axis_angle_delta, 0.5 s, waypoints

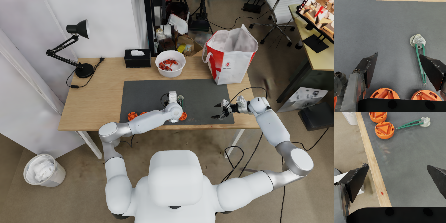R 544 -284 125, 27 69 -67, 93 -36 0, 88. L 661 -28 103, 70 -1 -71, -1 -100 0, 65. Camera -110 22 1262, 51 -1 -86, -4 -100 -1

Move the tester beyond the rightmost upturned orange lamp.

right position: 0.0 0.0 0.0; gripper: 8.8
left position: -0.9 1.4 1.1; rotation: 0.18 -0.35 -0.92 0.5; gripper: 7.0
